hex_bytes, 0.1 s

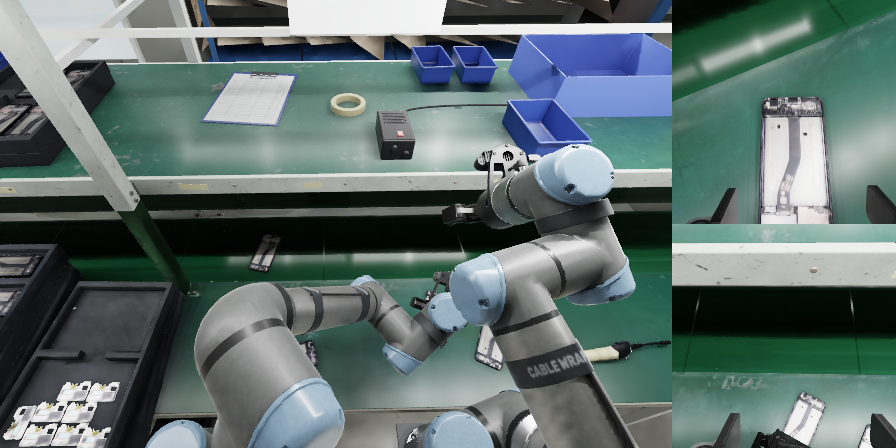R 282 528 476, -4 85 52, 100 2 3, 88. L 286 881 446, 21 87 45, 91 -1 -41, 87. Camera 975, 0 75 66, 100 0 0

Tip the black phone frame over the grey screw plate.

done
